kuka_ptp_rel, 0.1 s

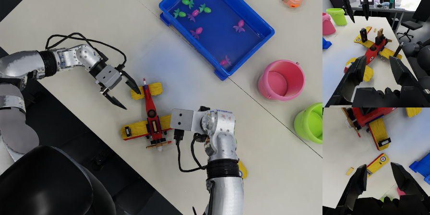R joints -93 -53 89 11 16 6 69, 297 -111 116, -9 13 -99, 83 55 -1, 55. L joints -45 62 -69 17 -52 -30 -56, 234 76 96, -3 -94 -34, -100 2 1, 49. Camera 192 -68 905, 10 8 -99, 65 -76 0

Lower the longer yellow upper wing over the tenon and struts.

R: PTP_REL {A1 0.61, A2 -2.05, A3 -0.23, A4 -1.06, A5 1.10, A6 2.70, A7 -1.10}
R: GRIP(58.8)
L: GRIP(49.7)
